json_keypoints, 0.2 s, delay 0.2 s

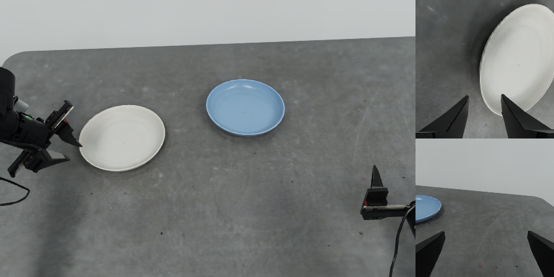R 243 -328 157, 98 -15 -12, -14 -98 13, 90. L 409 267 72, 27 -41 -87, 50 -71 49, 34. Camera -33 28 615, 63 -6 -77, -10 -100 0
{"right": {"points": [125.1, -310.2, 171.1, 250.4, -274.4, 150.0, 235.4, -382.4, 164.4]}, "left": {"points": [376.6, 315.9, 176.3, 422.9, 247.3, 85.3, 396.0, 286.0, 58.5]}}

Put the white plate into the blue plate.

{"left": {"points": [386.2, 310.6, 146.8, 432.6, 242.5, 55.5, 406.0, 280.6, 29.2]}}
